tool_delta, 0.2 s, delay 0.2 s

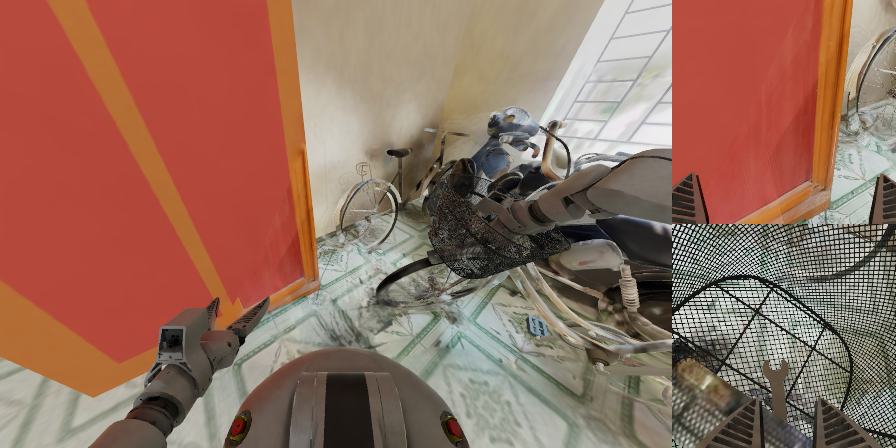R 459 402 523, -5 80 60, 77 -35 54, 36. L -241 432 301, -1 35 94, 100 0 1, 119. Base. Camera 978, 0 54 84, 100 0 0

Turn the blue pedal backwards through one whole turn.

R510506491498503501501 B500500500
